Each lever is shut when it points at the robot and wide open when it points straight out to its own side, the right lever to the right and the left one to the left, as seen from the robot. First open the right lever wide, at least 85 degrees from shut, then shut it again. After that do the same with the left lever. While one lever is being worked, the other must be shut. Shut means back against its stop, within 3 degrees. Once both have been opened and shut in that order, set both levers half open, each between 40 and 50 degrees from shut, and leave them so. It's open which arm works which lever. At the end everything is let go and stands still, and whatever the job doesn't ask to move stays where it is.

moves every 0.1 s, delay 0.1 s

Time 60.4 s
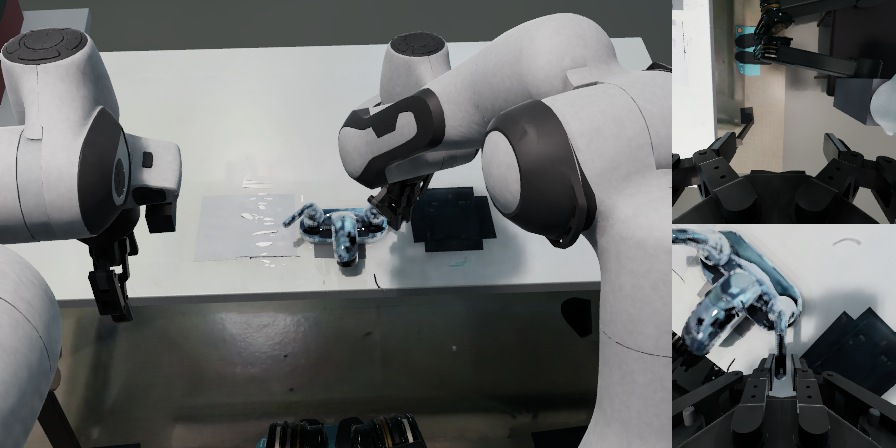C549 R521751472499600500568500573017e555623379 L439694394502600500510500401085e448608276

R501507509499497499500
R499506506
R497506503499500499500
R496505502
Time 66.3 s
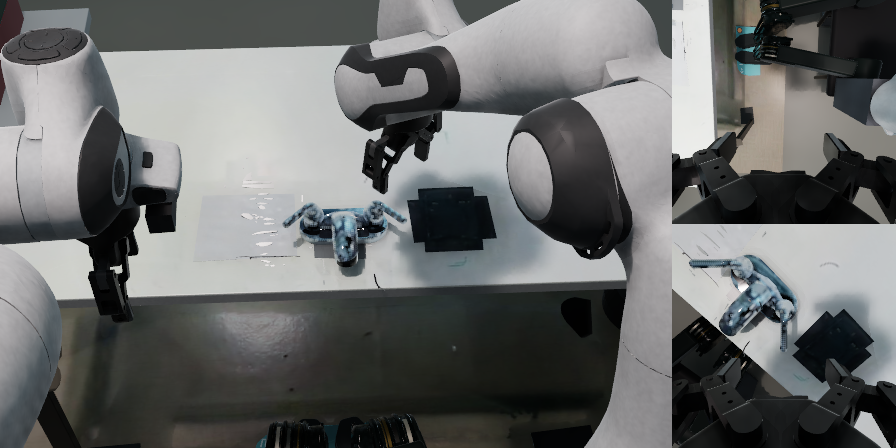C549 R520728473500600499568500574085e557615370 L439694394502600500510500401085e448608276

hold
hold
hold
hold
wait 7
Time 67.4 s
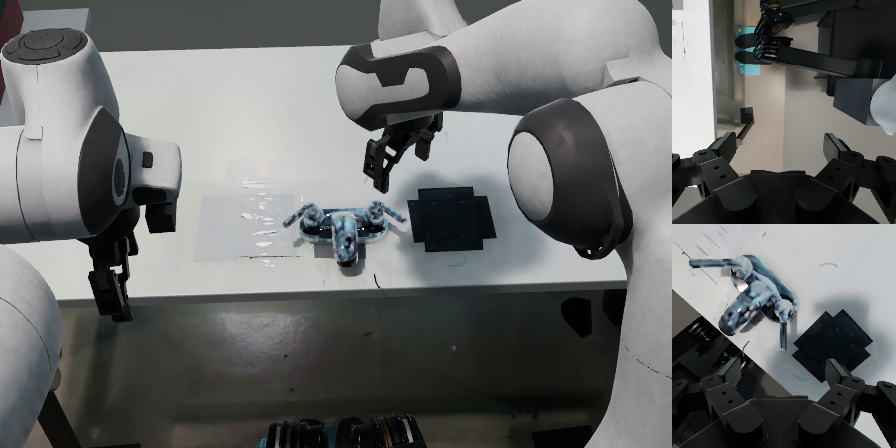C549 R521728473500600500567500574085e558615370 L439694394502600500510500401085e448608276

hold
hold
hold
hold
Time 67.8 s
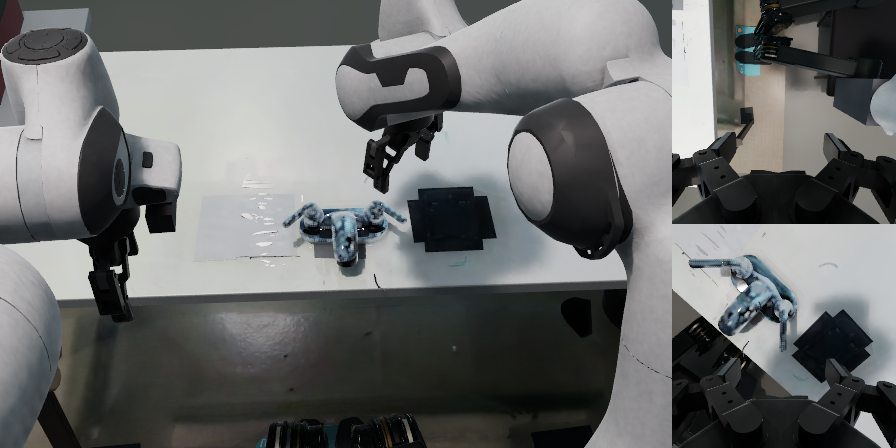C549 R521728473500600500567500574085e558615370 L439694394502600500510500401085e448608276

hold
hold
hold
hold
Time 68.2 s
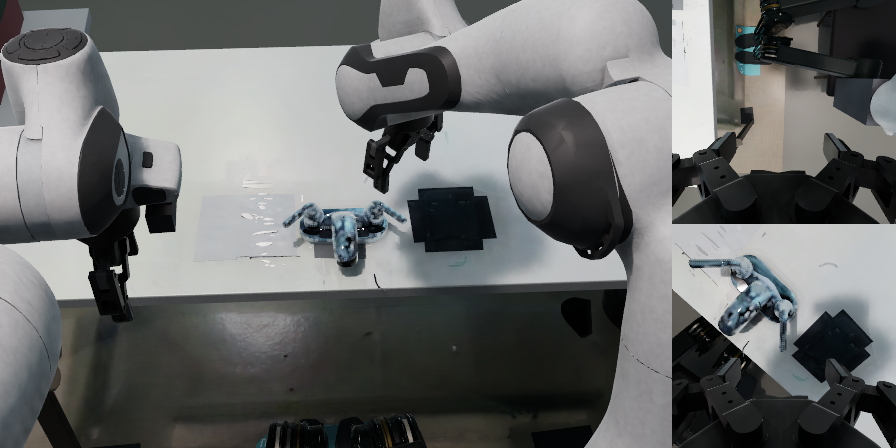C549 R521728473500600500567500574085e558615370 L439694394502600500510500401085e448608276

done
